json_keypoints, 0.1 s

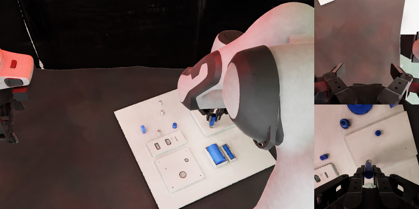R 468 -245 80, 1 0 -100, 2 -100 0, 15. L 324 256 289, -3 -3 -100, -100 -5 3, 85. Camera -128 -50 961, 59 -2 -81, -4 -100 0
{"right": {"points": [466.4, -246.0, 200.3, 467.8, -228.0, 80.4, 468.5, -262.9, 80.2]}, "left": {"points": [327.6, 259.6, 409.1, 271.5, 253.8, 290.9, 376.2, 259.1, 287.5]}}

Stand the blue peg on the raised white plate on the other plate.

{"right": {"points": [419.8, -215.2, 222.4, 418.8, -205.4, 102.4, 420.9, -225.3, 102.4]}, "left": {"points": [327.6, 259.6, 409.1, 271.4, 253.8, 290.9, 376.1, 259.1, 287.5]}}
